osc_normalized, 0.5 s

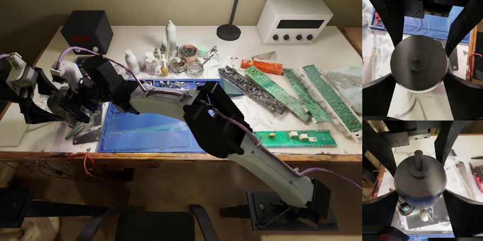R 288 233 83, 0 98 -22, 100 0 -1, 87. L 285 273 82, 17 -83 -54, -98 -19 -1, 87. Camera -19 -122 524, 49 1 -87, 1 -100 0

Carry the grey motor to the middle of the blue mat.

[-0.014, 0.005, 0.022, -0.019, 0.020, 0.000, -0.05, -0.012, 0.015, 0.027, 0.030, 0.035, 0.016, -0.07]
